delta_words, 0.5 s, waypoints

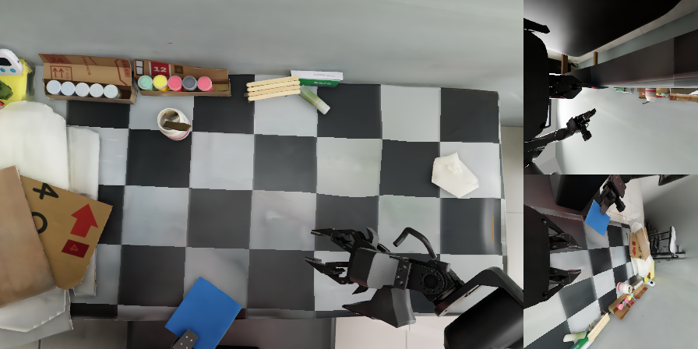R 128 697 -85, -73 66 18, 24 0 97, 40. L -125 859 -299, 59 2 81, 1 -100 1, 2. Camera 862, 4 100 7, 100 -4 0

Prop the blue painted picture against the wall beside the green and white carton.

R left 16 up 14 away 17 tipaway 13 ccw 10 tipright 4 close 1 L right 2 up 41 away 16 tipnear 1 close 2
